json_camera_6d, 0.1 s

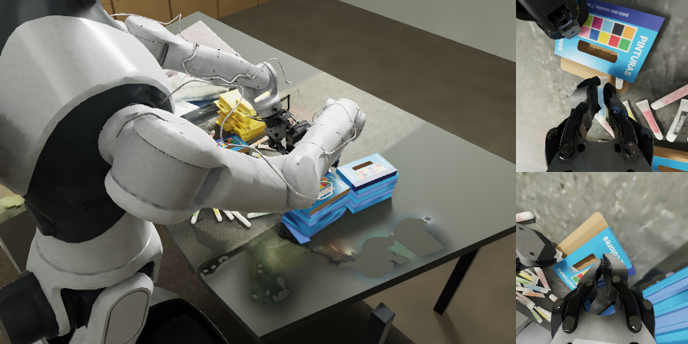R 176 -13 1234, -9 44 89, 91 39 -10, 0. L 97 -48 1266, 41 82 40, -81 53 -25, 5. Camera 844, 0 -74 -67
{"right": {"position": [0.176, -0.013, 1.234], "rotation": [0.393, -0.810, 0.436, 0.915, 0.391, -0.098], "gripper": 0.000}, "left": {"position": [0.097, -0.048, 1.266], "rotation": [0.411, 0.223, -0.884, -0.813, 0.528, -0.245], "gripper": 0.005}}

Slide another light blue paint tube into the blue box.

{"right": {"position": [0.176, -0.013, 1.234], "rotation": [0.392, -0.811, 0.435, 0.916, 0.390, -0.096], "gripper": 0.000}, "left": {"position": [0.096, -0.037, 1.273], "rotation": [0.404, 0.186, -0.895, -0.809, 0.529, -0.255], "gripper": 0.002}}
